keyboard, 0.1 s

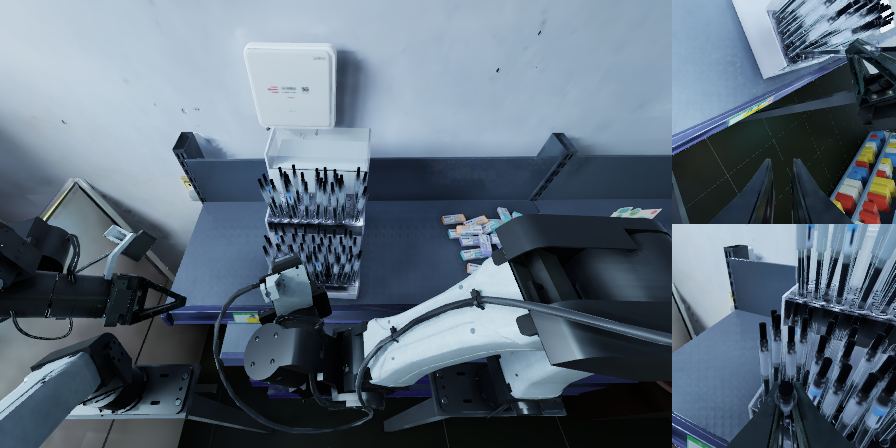R -89 442 233, -37 21 91, 92 -5 38, 9. L -258 440 186, 73 65 22, 68 -63 -38, 15. Camera 576, 0 79 61, 100 0 0

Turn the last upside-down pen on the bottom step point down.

R> a3 w4 k1 e3 l1 x9
